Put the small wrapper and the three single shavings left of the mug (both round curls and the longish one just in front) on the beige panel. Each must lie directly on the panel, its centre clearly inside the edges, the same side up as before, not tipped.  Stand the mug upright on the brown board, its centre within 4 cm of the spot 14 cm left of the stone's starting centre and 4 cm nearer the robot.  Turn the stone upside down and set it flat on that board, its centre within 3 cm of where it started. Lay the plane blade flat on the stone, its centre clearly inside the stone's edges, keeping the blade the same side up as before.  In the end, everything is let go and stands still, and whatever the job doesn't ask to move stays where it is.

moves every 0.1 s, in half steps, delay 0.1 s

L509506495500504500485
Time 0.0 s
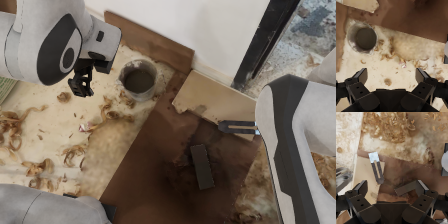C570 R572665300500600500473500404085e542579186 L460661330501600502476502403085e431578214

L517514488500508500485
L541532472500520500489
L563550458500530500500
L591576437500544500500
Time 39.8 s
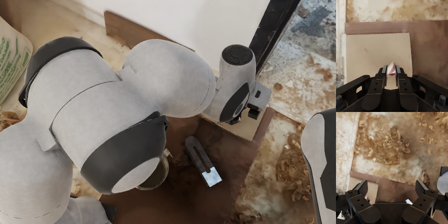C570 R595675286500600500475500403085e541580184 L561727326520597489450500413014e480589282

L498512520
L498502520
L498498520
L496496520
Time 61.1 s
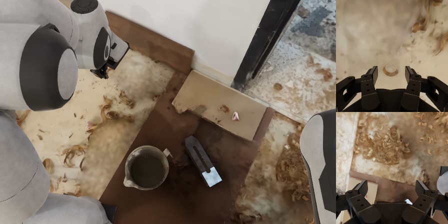C570 R595675286500600500475500403085e540580184 L453733374500600500451500413050e446586297

L501512506
L501502506
L501498506
hold
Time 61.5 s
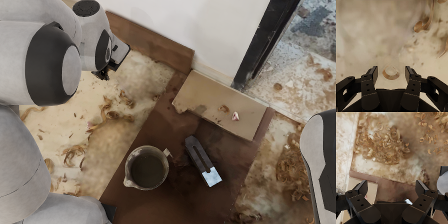C570 R595675286500600500475500403085e540580184 L453735375500600500451500413050e446587299

hold
L500500500502500500460
L500500500500500500460
L500500498500500500460
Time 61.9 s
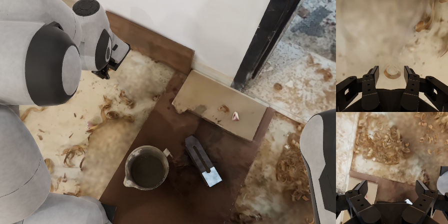C570 R595675286500600500475500403085e540580184 L453735375500600500451500413036e446587299

L500500498500500500464
L500502498500500500474
L498502498500500500480
L498502498500500500480
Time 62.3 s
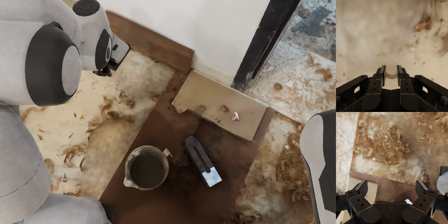C570 R595675286500600500475500403085e540580184 L453735375500600500451500413020e446587298

L498502498500500500480
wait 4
L500492498
L500484498
L502464496
L507442495
L528424485
L549410471
L588416451
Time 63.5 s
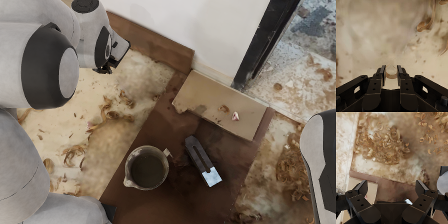C570 R595675286500600500475500403085e540580184 L455729376501600502450502413020e447585295

L617428436
L645450423496496504490
L658466414495496506490
L662478412497496506490
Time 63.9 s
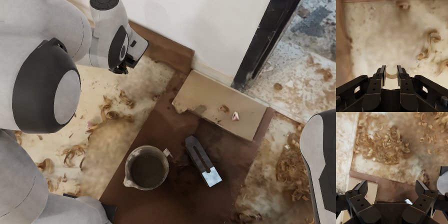C570 R595675286500600500475500403085e540580184 L476723369503600501450503414020e451581288

L660482414497496508490
L655482420497496508490
L653482424499494508490
L652482429499494508490
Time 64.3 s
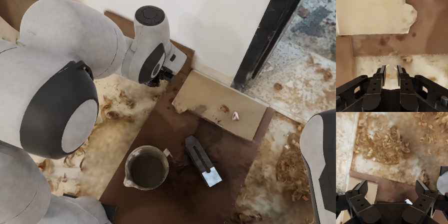C570 R595675286500600500475500403085e540580184 L503722356503600500449502414020e458581284

L656482436499494508490
L649488443499496508490
L642498451499496508490
L614510464499496508490
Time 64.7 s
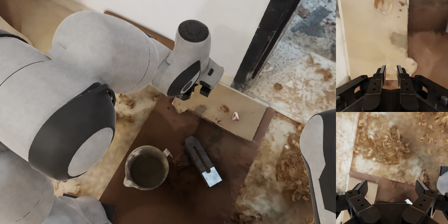C570 R595675286500600500475500403085e540580184 L528721344504600500449502414020e465582282

L593520476501494510490
L557530490501494510490
L532534501501494510490
L511534507501496510490
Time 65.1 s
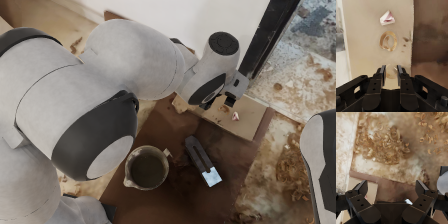C570 R595675286500600500475500403085e540580184 L540725339504600499450501414020e471585284

L503530512501496508490
L501520514503496506490
L502512516505496507490
L502502516506496505490
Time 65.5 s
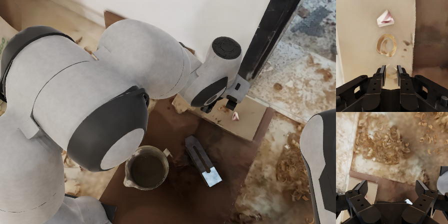C570 R595675286500600500475500403085e540580184 L540730338502600497450499414020e473588287

L502498516506496505490
L502496516506496505490
L503496514506496505490
L503496514506496505490
L501496514506496505490
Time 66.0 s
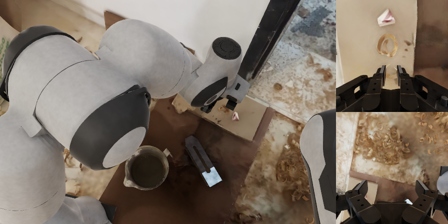C570 R595675286500600500475500403085e540580184 L540730339502600498450499413020e473588287

L501496512506496505490
L501498506
hold
hold
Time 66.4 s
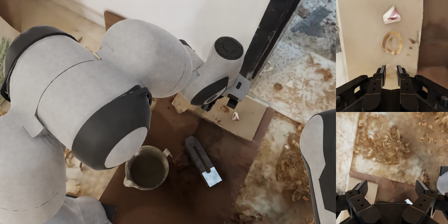C570 R595675286500600500475500403085e540580184 L540729341501600501451501413020e474588287

hold
hold
L496498500
L496498500
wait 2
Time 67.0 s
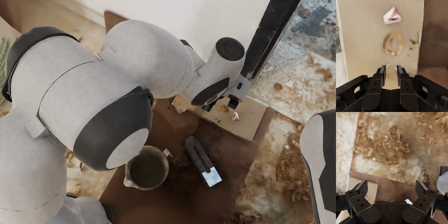C570 R595675286500600500475500403085e540580184 L540730341500600501452501412020e474588287

hold
L500498500500500500522
L500498500500500500522
L500498498500500500522
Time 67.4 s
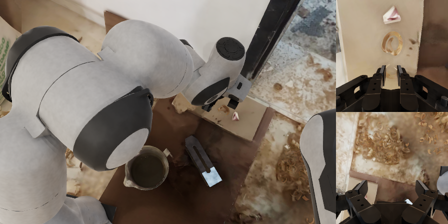C570 R595675286500600500475500403085e540580184 L540729341500600501452500412029e474588287

L500498498500500500513
hold
hold
hold
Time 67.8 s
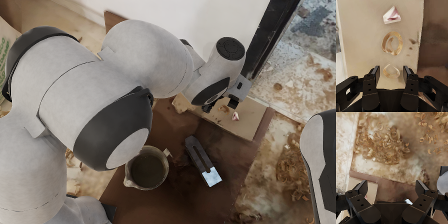C570 R595675286500600500475500403085e540580184 L540729340500600500451500413042e474588287

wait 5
L500492500
L498486500
L496474500
L494462499
L474452501500506500500
L454448501498508498500
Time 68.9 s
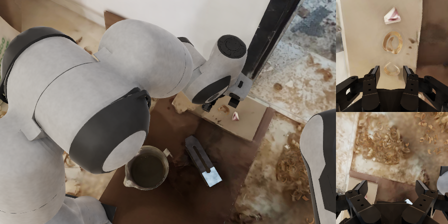C570 R595675286500600500475500403085e540580184 L540726341499600501452500413042e472586285

L413456505498516498500
L379466505498522498500
L345480504496528498500
L327488502496532498500
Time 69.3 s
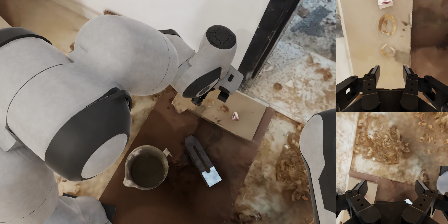C570 R595675286500600500475500403085e540580184 L527720344498600501445499417042e465582282

L321494501499536494500
L321496501501536492500
L323498502501536490500
L325498504501536492500
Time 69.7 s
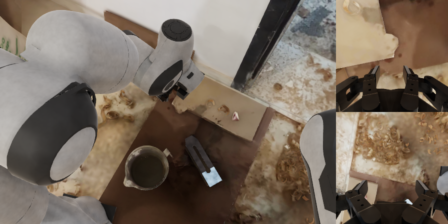C570 R595675286500600500475500403085e540580184 L499720346497600499431497427042e455578278

L337502505503534492500
L351504506505532492500
L383514504505526490500
L409522501505522492500
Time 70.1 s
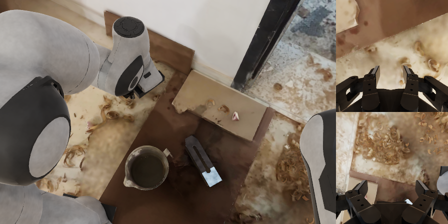C570 R595675286500600500475500403085e540580184 L474721348497600498421497438042e449575276

L446530498505516492500
L472534499505512492500
L490532501503508494500
L498532502503506494500
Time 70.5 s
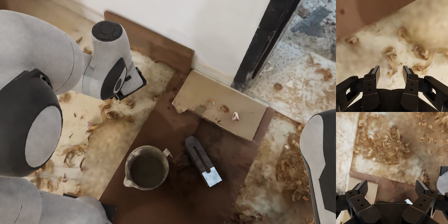C570 R595675286500600500475500403085e540580184 L467724348498600499418497443042e447575277

L498524504503504494500
L499520506505502494500
L499514508505502494500
L497512508505502494500
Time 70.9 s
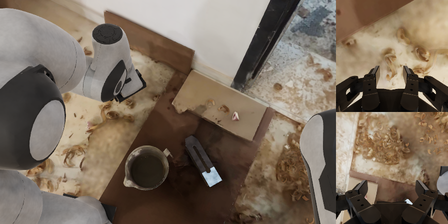C570 R595675286500600500475500403085e540580184 L467726347498600499418497443042e447576278

L497512506503502494500
L497512506503502494500
L496512504
L496508502
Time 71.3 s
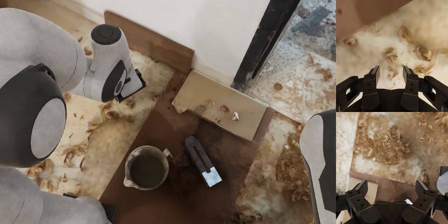C570 R595675286500600500475500403085e540580184 L467727348500600500417500444042e447576279

L498504500
hold
hold
hold
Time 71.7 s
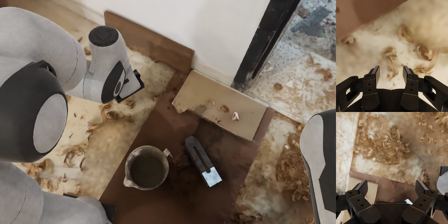C570 R595675286500600500475500403085e540580184 L467728348500600500417500444042e447577280

hold
L502504500
L502512500
L504526502
L506540503
L506544503
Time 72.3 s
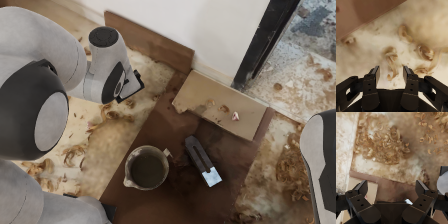C570 R595675286500600500475500403085e540580184 L467729348501600500417501444042e448578282

L506542503
L506528505
L505516509
L505506511
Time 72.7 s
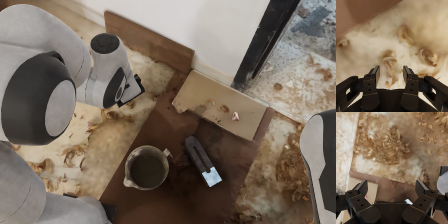C570 R595675286500600500475500403085e540580184 L467734347501600500417501444042e448579286

L507502513
L505502511
L505502509
L503504506500500502460
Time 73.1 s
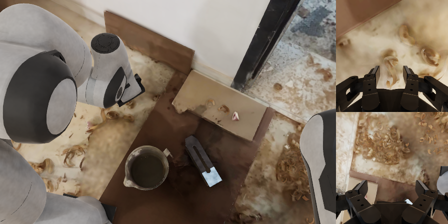C570 R595675286500600500475500403085e540580184 L467734348501600500417501444042e449580286

L504504504500500502460
L502504500500500502462
L500502500500500502472
L498500500500498502481
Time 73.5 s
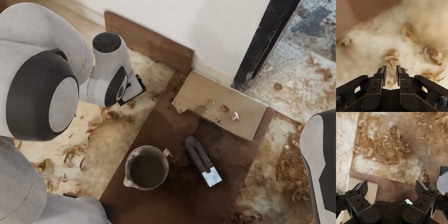C570 R595675286500600500475500403085e540580184 L468734349501600500417501445010e449580287

L496502498500498502490
L496502498500498502491
L496502498500498502491
L496502498
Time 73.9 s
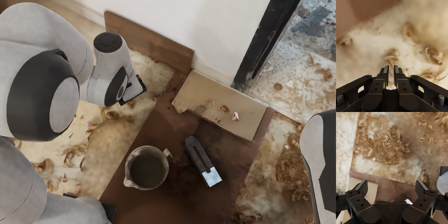C570 R595675286500600500475500403085e540580184 L468734349500600501417501444010e449580287

L496500498
L496500498
L498500498
L498492498
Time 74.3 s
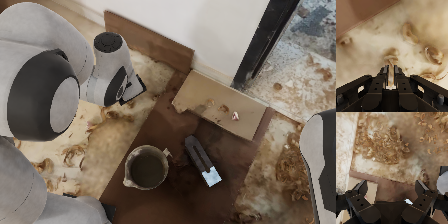C570 R595675286500600500475500403085e540580184 L468734349500600501417500444010e449580286

L498484496
L504462496
L508442497498498500491
L536422498498492500491
L562408499500486498491
L609416495502478498491
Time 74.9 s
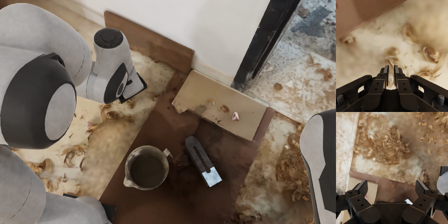C570 R595675286500600500475500403085e540580184 L470729350499600500419499441010e449578283

L644432493500470498491
L674454490500464498491
L690472492498458498491
L689486496498458500491
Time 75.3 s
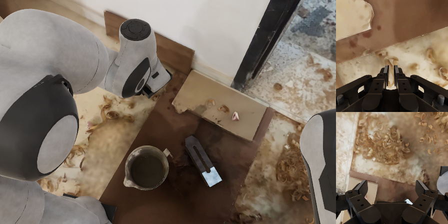C570 R595675286500600500475500403085e540580184 L493721349500600501431501428010e454577278

L683498501498458500491
L654512506496464500491
L628520509496468500491
L587530511496478502491
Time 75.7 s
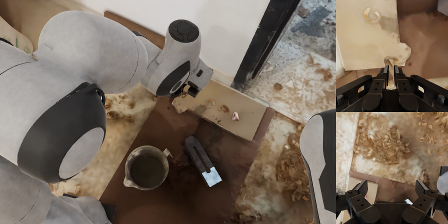C570 R595675286500600500475500403085e540580184 L518721348501600502446502416010e462581282

L557534510498486502491
L531532509498492502491
L517528508
L513516507
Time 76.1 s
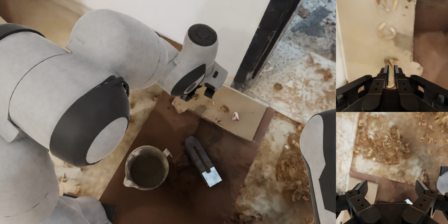C570 R595675286500600500475500403085e540580184 L524728348499600500451499413010e467585287

L513508507
L515498508
L515496508
L515496506
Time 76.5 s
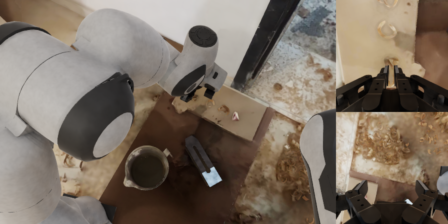C570 R595675286500600500475500403085e540580184 L523729348498600499452499413010e468586288

L514496505
L514496505
L514496505
L514496505
L510496503
L506496501
L502496500
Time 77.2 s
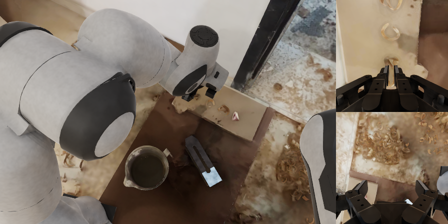C570 R595675286500600500475500403085e540580184 L525729349499600500451500413010e468587289

hold
hold
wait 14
L500500496500500500530
L498500496500500500530
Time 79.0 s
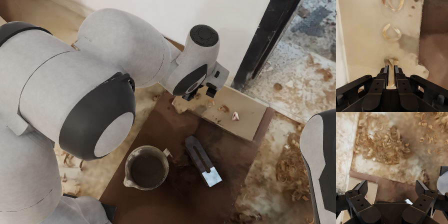C570 R595675286500600500475500403085e540580184 L525729349500600501451500413012e468586288

L498500496500500500528
L498500498500500500518
L498500498500500500509
hold
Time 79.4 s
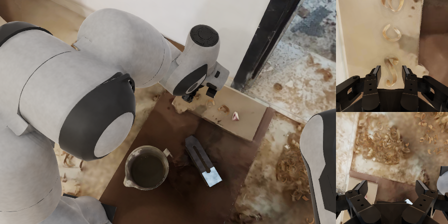C570 R595675286500600500475500403085e540580184 L525729349500600501451500413039e468586288

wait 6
L500494500
L500486500
L498464500
L496446498
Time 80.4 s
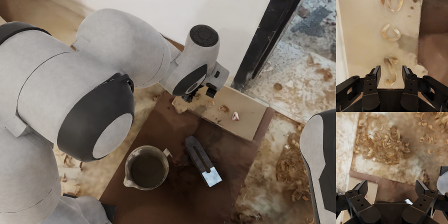C570 R595675286500600500475500403085e540580184 L525727349500600501451501413039e467585287

L483420490498496500500
L468402483496494502500
L441390472496490502500
L420384461496486502500
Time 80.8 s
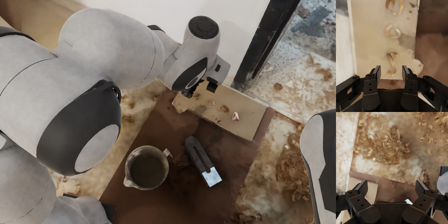C570 R595675286500600500475500403085e540580184 L523716349501600502454502411039e462580280

L397386449496482502540
L381388441496480502540
L374392436496480500540
L372396436496478500533
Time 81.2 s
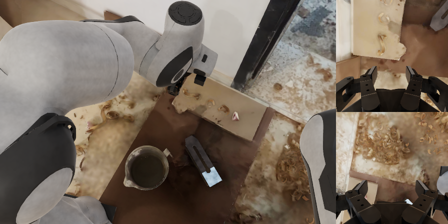C570 R595675286500600500475500403085e540580184 L508700344500600502465501406061e451573264

L385408442496482500524
L403420448498484498515
L432440457498490498506
L453458465496494498500
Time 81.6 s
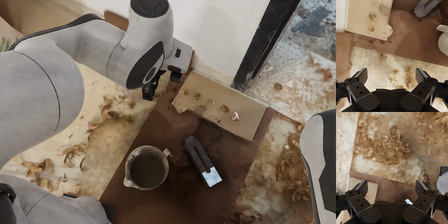C570 R595675286500600500475500403085e540580184 L493687339499600503475502403085e441570248

L474476475
L490488483494500497500
L497496490494502499500
L499498492494502499500
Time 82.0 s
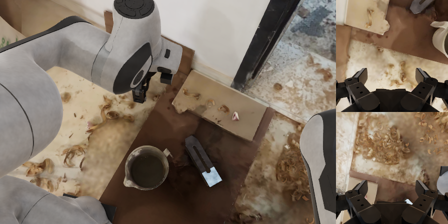C570 R595675286500600500475500403085e540580184 L490685336499600503476503403085e437571241

L501498494494502499500
L501496494494502499500
L502496496
L502496500
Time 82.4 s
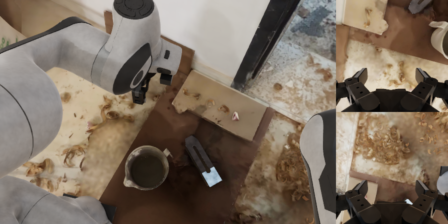C570 R595675286500600500475500403085e540580184 L489685335499600501477501403085e437571241

L504494502
L504494504
L504496502
hold
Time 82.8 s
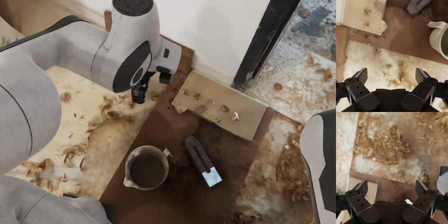C570 R595675286500600500475500403085e540580184 L489684335500600501476501403085e437571241

hold
hold
hold
hold
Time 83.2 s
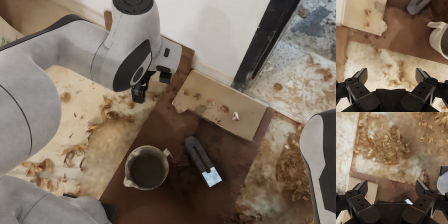C570 R595675286500600500475500403085e540580184 L490684335500600501476501403085e437571241

hold
hold
hold
hold
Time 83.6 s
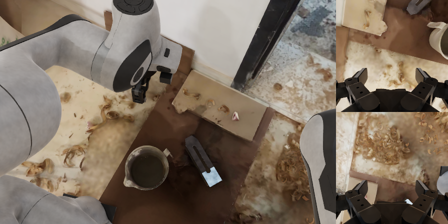C570 R595675286500600500475500403085e540580184 L490684335500600501475501403085e437571241

hold
hold
hold
hold
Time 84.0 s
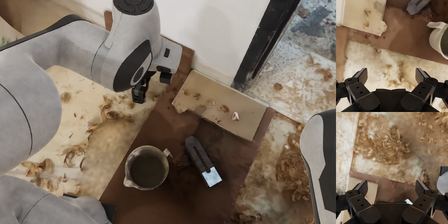C570 R595675286500600500475500403085e540580184 L490684335500600500475500403085e437571241

hold
hold
hold
hold
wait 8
done
